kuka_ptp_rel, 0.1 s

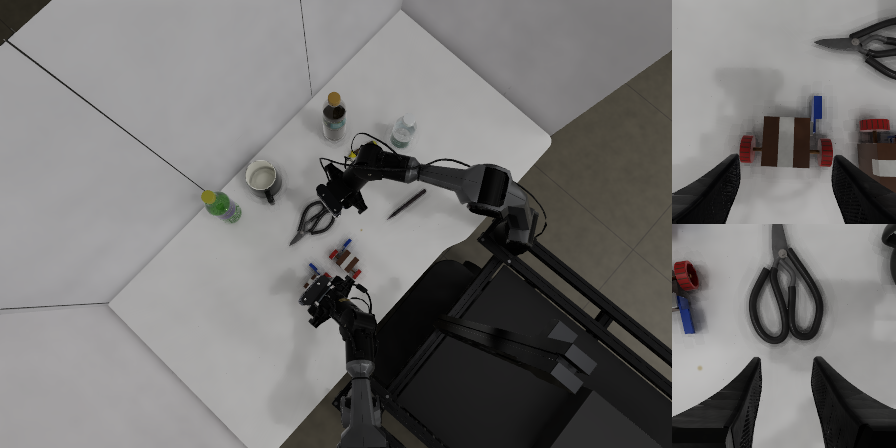R joints 29 118 -104 17 64 -60, 401 -31 104, 11 37 -92, 99 -14 6, 33. L joints -48 78 -45 34 46 -68, 265 166 90, 48 4 -88, 5 -100 -2, 64. Camera 245 132 1233, 10 -10 -99, -73 -69 0

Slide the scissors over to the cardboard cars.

R: PTP_REL {A1 0.11, A2 0.91, A3 -0.62, A4 0.32, A5 0.10, A6 -0.57}
R: GRIP(32.0)
L: GRIP(64.7)
